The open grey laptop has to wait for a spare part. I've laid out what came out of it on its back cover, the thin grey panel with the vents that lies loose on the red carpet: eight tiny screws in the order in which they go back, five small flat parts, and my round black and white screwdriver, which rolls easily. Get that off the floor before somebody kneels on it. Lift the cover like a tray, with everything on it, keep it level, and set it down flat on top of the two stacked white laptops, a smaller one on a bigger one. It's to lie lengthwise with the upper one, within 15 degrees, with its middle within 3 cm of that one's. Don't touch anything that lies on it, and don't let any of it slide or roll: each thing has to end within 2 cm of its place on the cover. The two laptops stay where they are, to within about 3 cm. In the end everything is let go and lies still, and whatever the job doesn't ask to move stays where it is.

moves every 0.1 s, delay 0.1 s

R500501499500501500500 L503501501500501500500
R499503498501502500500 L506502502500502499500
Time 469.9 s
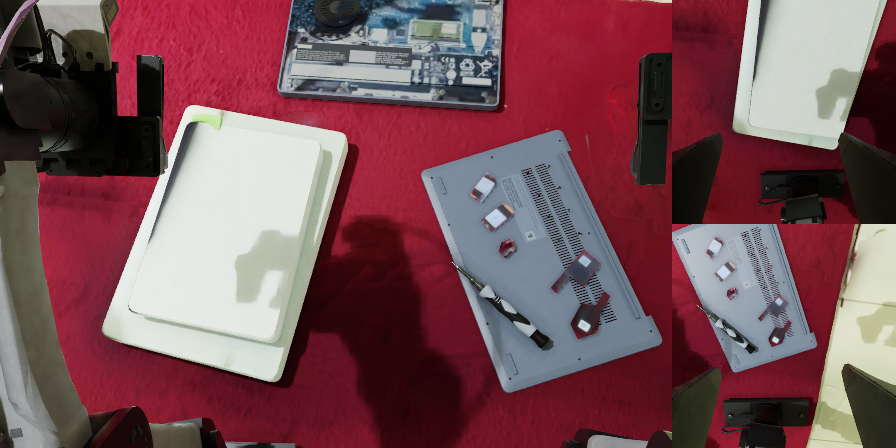C569 R572642317501587550600500499087 L439642321503587549600499494087

R498507495502505500500 L514506505500505499500
R497506493504508500500 L522509508500507498500
R497506487506512500500 L532513511501511496500
R495508485507514500500 L538515512501512495500
R496505488505511500500 L530510507501509495500
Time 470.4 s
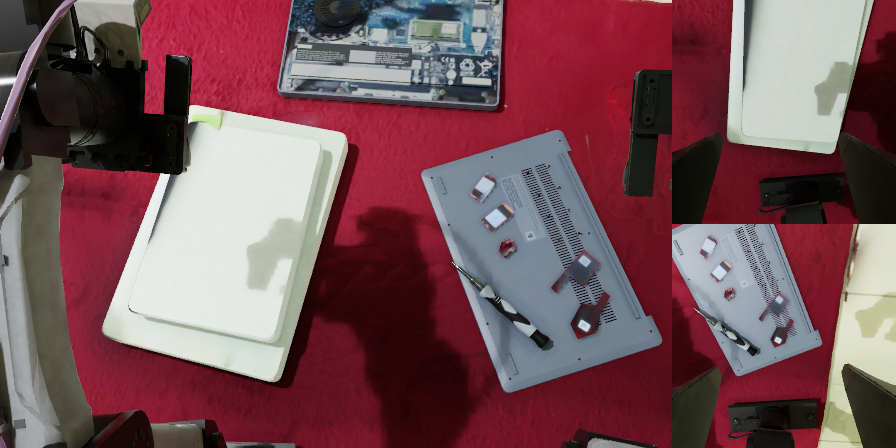C569 R572648315504587550600500491087 L445646325508587549599499486087

R496507489505512500500 L532509506501510495500
R496510491506514500500 L536510509502511494500
R496511488506515501500 L539512509501512494500
R497510487507516501500 L540514509501513494500
R497511488507517500500 L542516510500514493500
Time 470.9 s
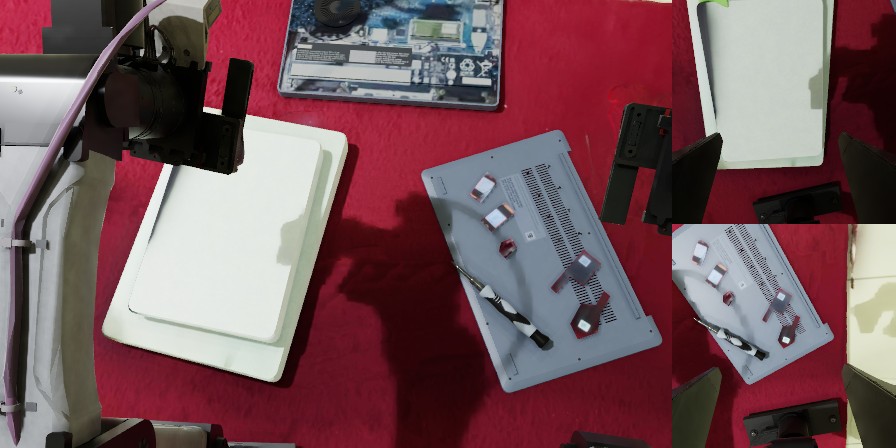C569 R570654309513584553597501475087 L459651329519585548595495471087

R497514487507518500500 L545519510499515493500
R499508492506514500500 L533515507499511494500
R501507492506514500500 L531514506499510495500
R500508494506514500500 L532513507499511495500
R498511491506515500500 L538516508499513494500
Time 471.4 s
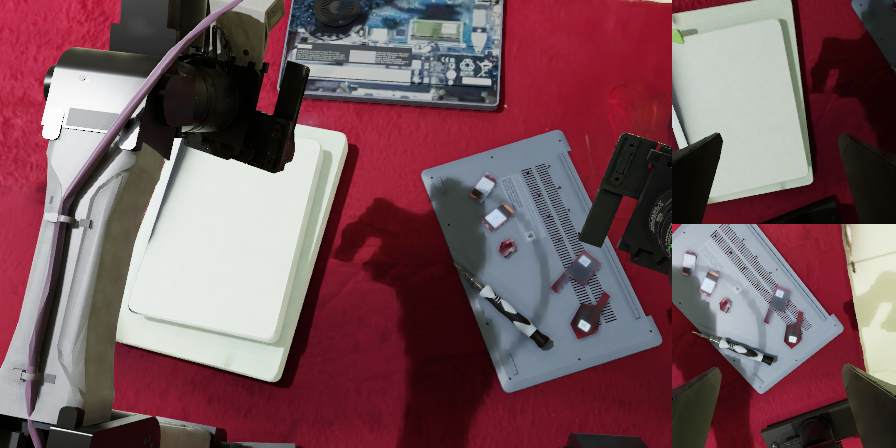C569 R568660305521582553592502461087 L470656333529584546591491459087

R499511491507516500500 L539520508498514494500
R500511492508517500500 L539520507499514494500
R501512492508517500500 L539520507499515495500
R501512493508518500500 L539519507499515495500
R501512493508518500500 L539520507499515495500
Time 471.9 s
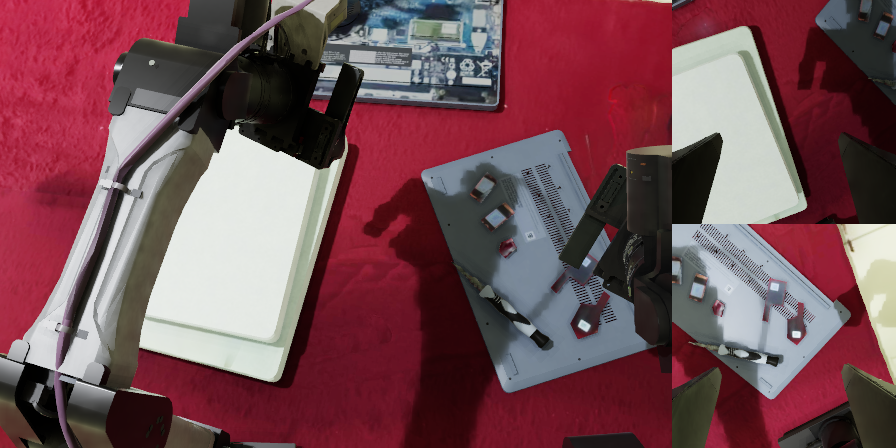C569 R566669299530580552584503445087 L485663338541582541582486445087

R501513494509519500500 L541522507499516494500
R501514494509519500500 L542523507499517494500
R502515494510520500500 L543524507499518494500
R503510496509517500500 L535519503499515495500
R503510496509518500500 L535518504500515495500
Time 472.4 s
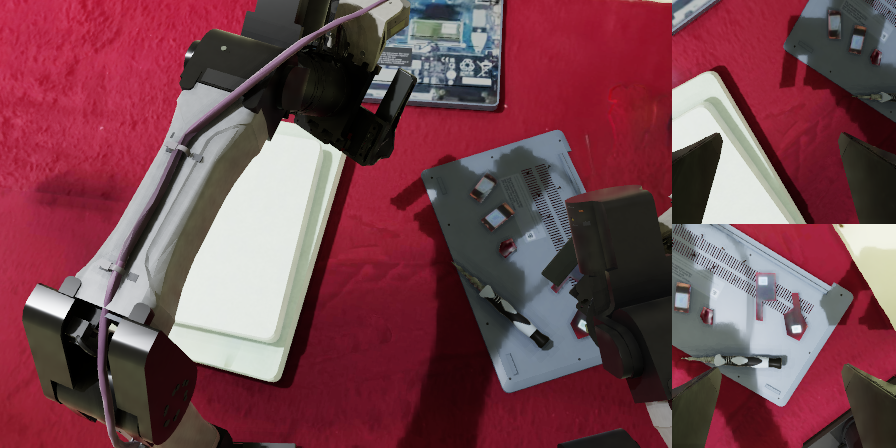C569 R564677295540578549572506431087 L499673342551580532571482432087

R502512495509518500500 L538517506501516494500
R502516493509519500500 L543521508501517494500
R503509497509515500500 L533514504500514495500
R503509498510515500500 L534509506502514494500
R503512497509516499500 L537506511504514493500
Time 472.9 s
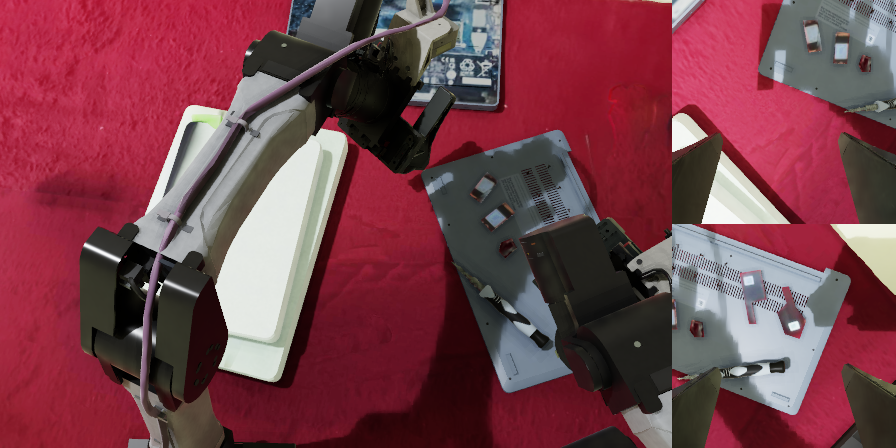C569 R563684292548575545561509421087 L509682344557579523561478423087

R503516495508516499500 L541508512504515493500
R502516497510517500500 L542515509502516493500
R502518498510517500500 L542517510503516493500
R502514500509514500500 L536511508503514493500
R502514500508513499500 L535511507503513493500
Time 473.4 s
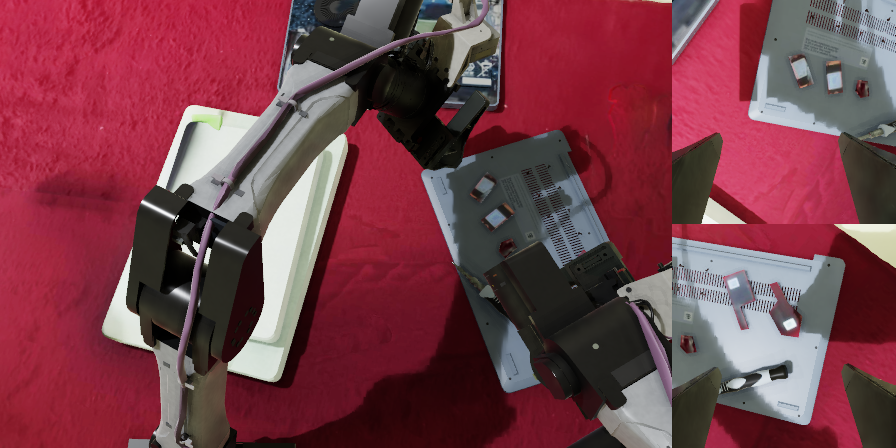C569 R562693288556573540545514412087 L523692349564576514547477415087

R502515500508512499500 L536511509503513493500
R502511501507510499500 L530507507503511494500
R502510502507509499500 L528509504502510494500
R501509503507507499500 L527507504503510494500
R502509502506506499500 L526504505503509494500
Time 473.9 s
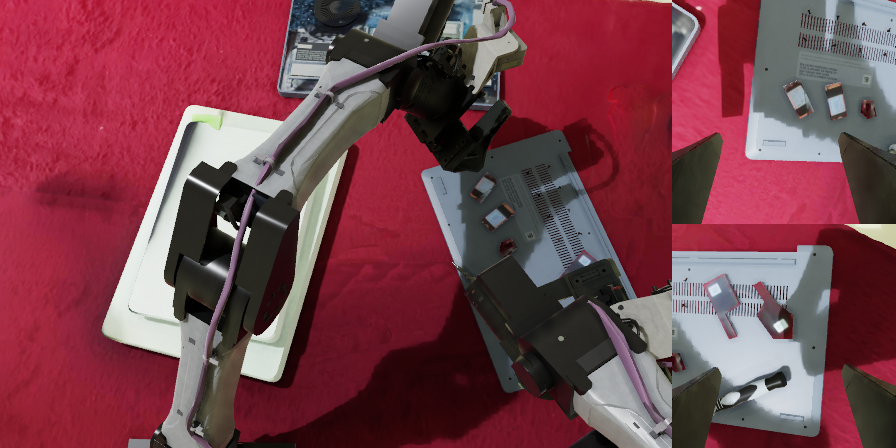C569 R563699286561571535534516408087 L531699352568573509538476411087

R501507504506505499500 L524505503502508495500
R500505505506504499500 L522504503502507495500
R500504504505502499500 L520502503502507495500
R501503504505502499500 L518500502502506496500
R501502504504501499500 L517500501502506496500
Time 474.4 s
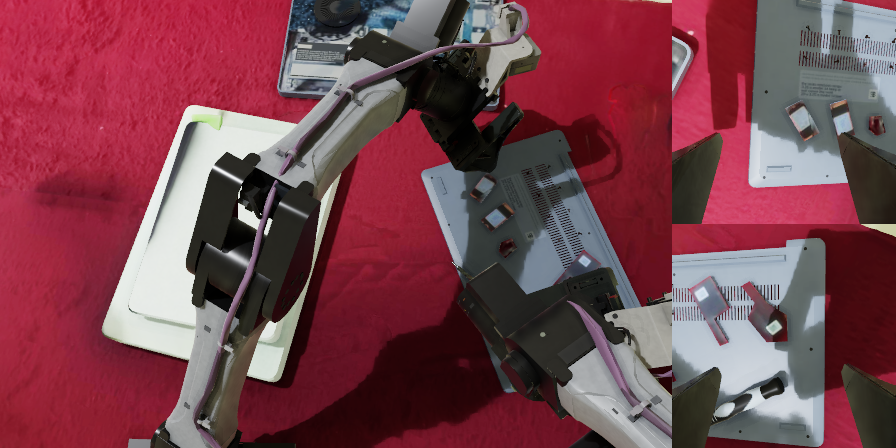C569 R563703286562571533530518406087 L535702353569572506534476409087

R501502504504501499500 L517500500502505496500
R501503504504500498500 L517501500502505496500
R501502504503500498500 L516500500501505496500
R501501504503500498500 L515499500501504496500
R501500504503500498500 L514498500501504496500
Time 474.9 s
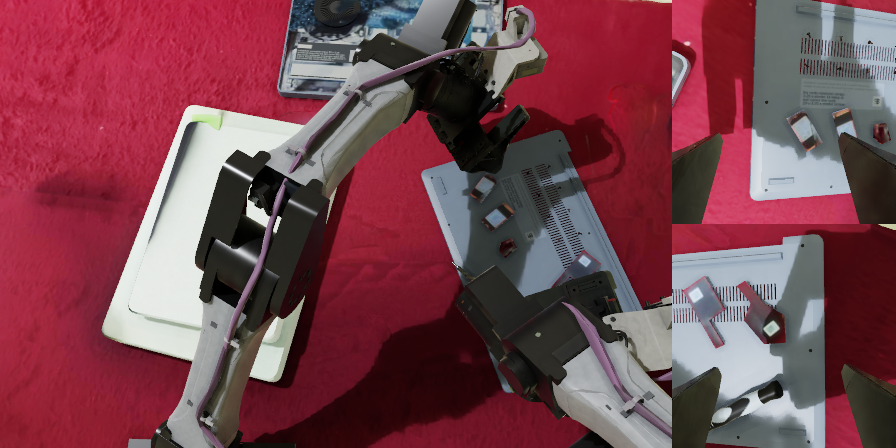C569 R563705286563571532528518406087 L537705353569572506532476409087

R501499504503500498500 L513497500501504496500
R501498504504500498500 L513497499501504496500
R500498504504499499500 L512496499501504496500
R500498504504499499500 L512496499501504496500
R501497504503499498500 L512496499501504497500
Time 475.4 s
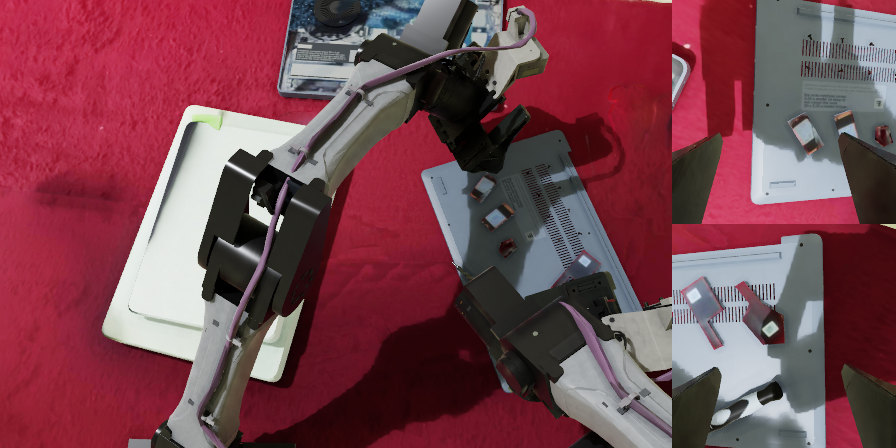C569 R563706286563571532528518406087 L537705354570572505532476408087

R500497504503499499500 L512496499501504497500
R500497505504499499500 L512496499501504497500
R500497505504499499500 L511496498501504497500
R500497504503499498500 L510497497501504497500
R501496504503499498500 L510497497501504497500
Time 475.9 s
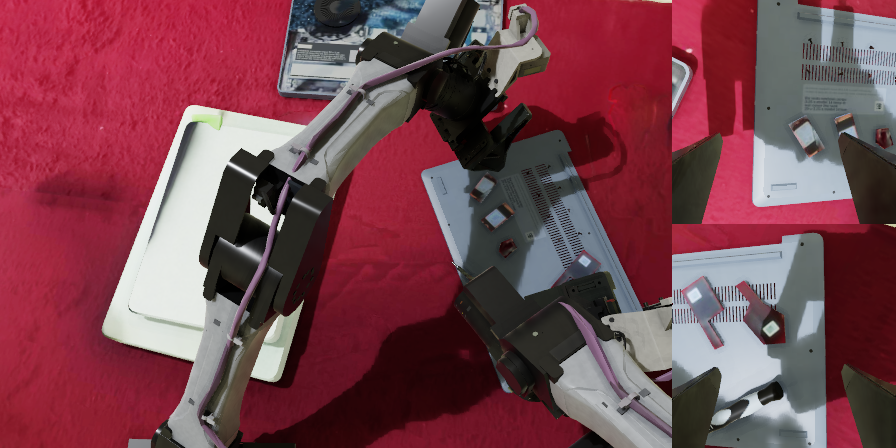C569 R562706286563571532528518406087 L538705354570571505532476408087

R501496504503499498500 L510497497501504497500
R501496505504499499500 L510497497501504497500
R500496505504499499500 L510497497501504497500
R501496504503499498500 L510497497501504497500
R501496504503499498500 L509497498501503497500
R501496504503499498500 L506498499
R501496505504499499500 L503499500
R500496505504499499500
R501496504503499498500
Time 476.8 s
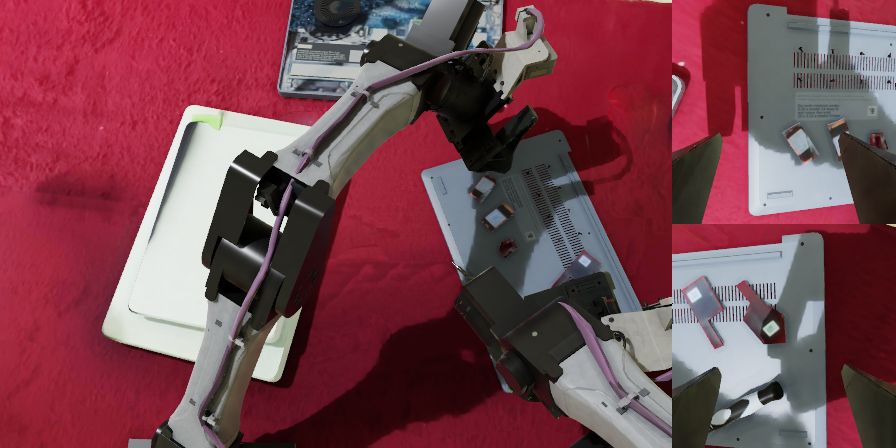C569 R562706286563571532528518406087 L540704353572570504529476407087

R501496504503499498500
R501496504503499498500
R501496505504499499500
R500496505504499499500
R501496504503499498500
R501496504503499498500
R501502505504499498500 L499513494497500502500
R501507506505499498500 L497525489495500503500
R502513505504499497500 L499533486495500503500
R502516505504499497500 L499537484494500503500
R502515505504499497500 L499534485494500503500
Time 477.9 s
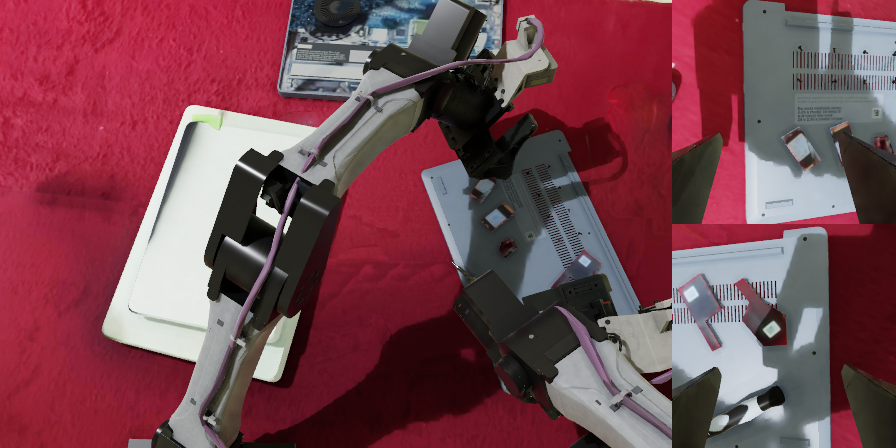C569 R562710287563570534528520406087 L541710351572570503527476407087

R503514504504499497500 L499529487495499502500
R502509503503499497500 L496525489495498503500
R502506501502500498500 L493523489494498504500
R500502502 L492522490494498505500
R500502502 L491525489493498505500
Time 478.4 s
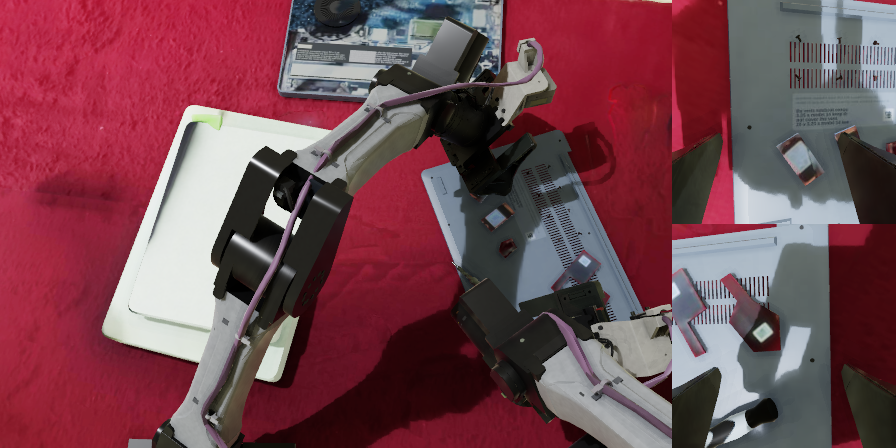C569 R563715287564569534528520406087 L542715350572570502527475407087

R499502502502499500500 L491528489493498505500
R499502502 L490530488493497506500
R499502501 L489533487492497507500
R499503501501500500500 L487536485491497507500
R499503501 L487536485491497508500
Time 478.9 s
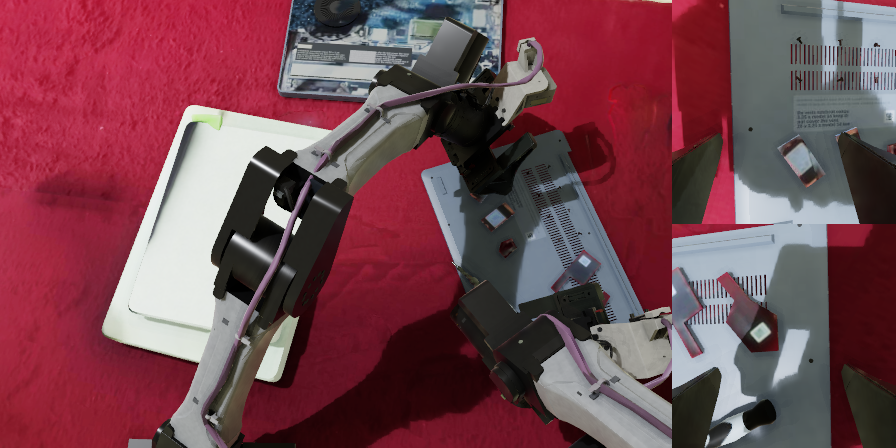C569 R563716286564569534528521406087 L542715350572569502527475407087

R499503501 L487536485491497508500
R499502501 L487536485491497508500
R499502501 L487536485491497508500
R499502501 L487536485491497508500
R499502501 L487536485491497508500
R499502501 L487536485491497508500
R499502501 L487536485491497508500
R499502501 L487536485491497508500
R496498508502500501500 L490524484492498506500
R493495514504500502500 L493514484494498504500
R492494515504500502500 L494512484494498504500
R491492519506501503500 L497513477492499503500
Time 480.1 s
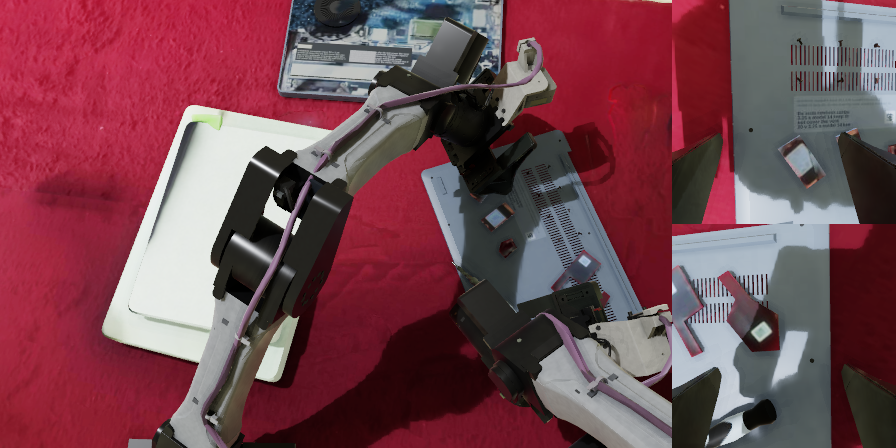C569 R562716287564569534529519406087 L542715350572569503527476407087

R491491520508502504500 L500513471490500503500
R492491518507501503500 L500513470490500503500
R492490518507501503500 L502513468488501502500
R492489519508501503500 L502513467487501502500
R492488520509502503500 L504513465486501502500
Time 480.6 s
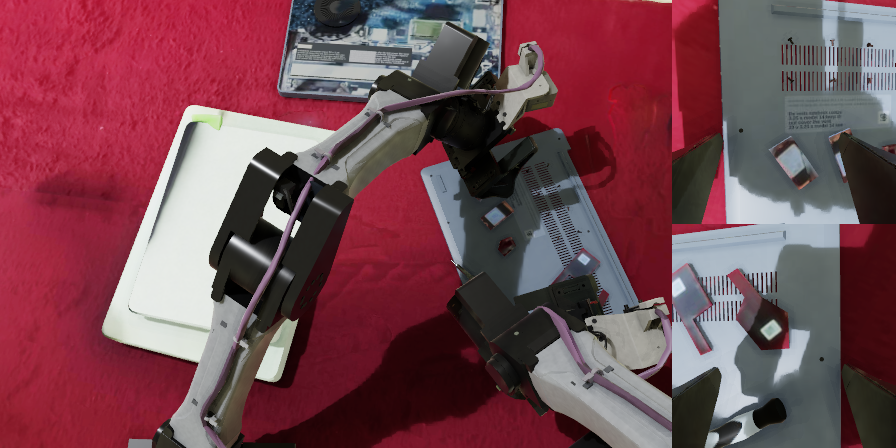C569 R562716289563569534528521406087 L543715349573569503526476407087

R491487521510502503500 L505513462486502501500
R491487521510502504500 L505513462486502501500
R491486523511502504500 L506513459485503501500
R490485524512502504500 L508513457484503501500
R490484525513502504500 L509513456483503501500
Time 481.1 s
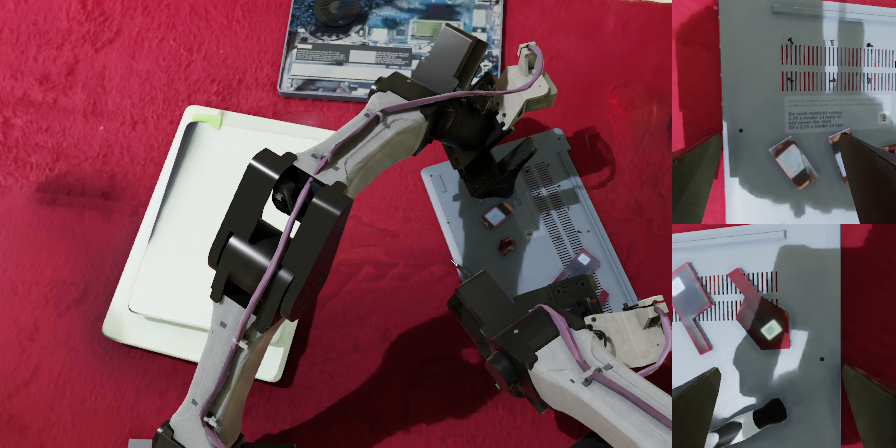C569 R562716289563570534529520406087 L543715349573568503526476407088

R490484525513503504500 L509512456483503501500
R490484525513503504500 L509512456483503501500
R490484525513503504500 L509512456483503501500
R490484525513503504500 L509512456483503500500
R490484525513503504500 L509512456483503500500
R490484525513503504500 L509512456483503501500
R490484525513503504500 L509512456483504501500
R490484525513503505500 L509512456483504501500
R490478527515502504500 L513498459486505498500
R491472528515501503500 L516483461488506495500
R491470528516501503500 L518479462489506494500
R490464529516499503500 L512473464489504494500
R490460529516498503500 L507467467489501494500
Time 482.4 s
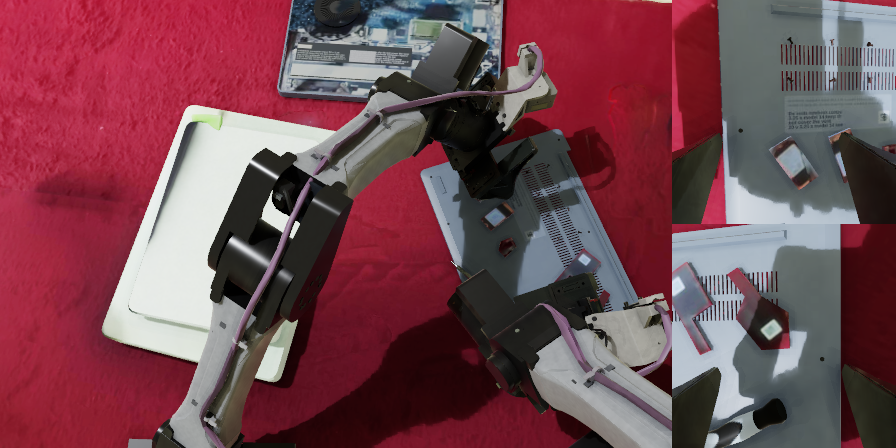C569 R562715289563570534530518406087 L542715348573569502527475407088

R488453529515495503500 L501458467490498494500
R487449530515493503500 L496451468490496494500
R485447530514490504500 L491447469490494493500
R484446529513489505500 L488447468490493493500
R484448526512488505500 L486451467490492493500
